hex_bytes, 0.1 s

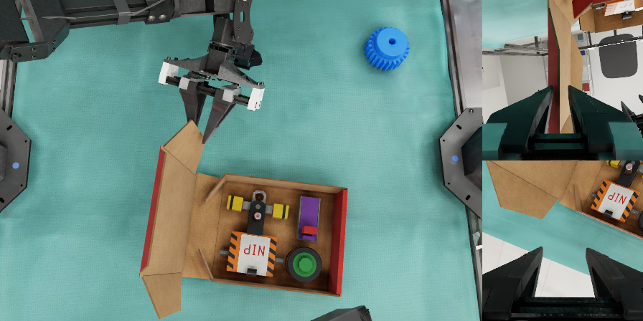R 35 545 -104, -45 80 39, 89 36 29, 43. L -48 636 183, -24 45 -86, 94 -12 -33, 14. Camera 786, 2 98 22, 100 -2 0

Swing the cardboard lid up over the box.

80080080080080080058181885A7FC7E87EA712CAD
